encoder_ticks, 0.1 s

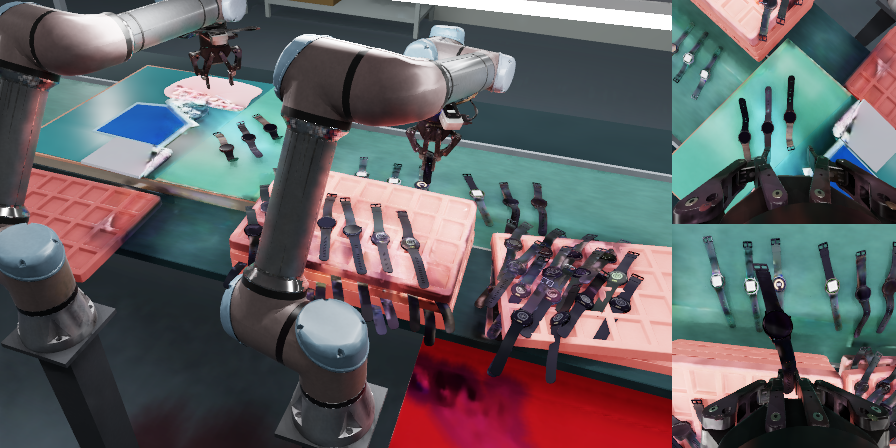R joints 78 -62 76 -91 -94 163, 625 -329 187, -25 -1 -97, 9 -100 -1, 17. L joints 79 -57 59 -92 -90 -52, 736 298 258, 0 0 -100, -67 75 0, 60. Camera -601 -525 940, 75 27 -61, 34 -94 0
2930,1338,2914,1015,980,3901,17,2947,1403,2722,999,1021,1456,60

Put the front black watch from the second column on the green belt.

2907,1512,2679,1110,968,3910,0,2947,1403,2722,999,1021,1456,60
